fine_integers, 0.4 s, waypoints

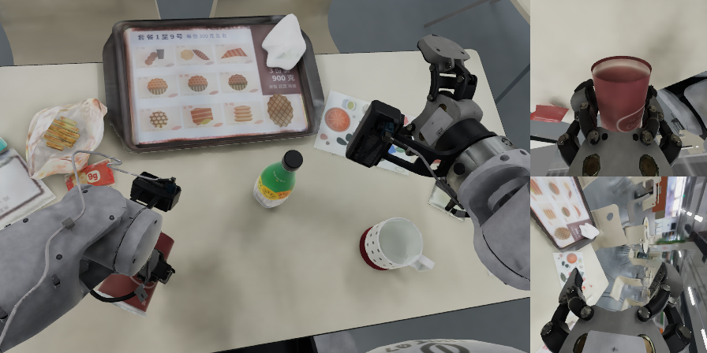R 440 -92 371, 89 21 -41, 45 -20 87, 120. L 261 258 81, -7 -7 -99, -47 -87 10, 79. Camera 181 200 838, 27 -20 -94, -10 -98 18
43956,-9211,37150,16536,15438,12650,12020,26052,25824,8145,29583,-7530,-755,7919

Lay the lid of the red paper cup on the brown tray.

41927,-2654,37116,11095,17984,11048,12020,34897,17914,18686,27474,-3407,666,3847
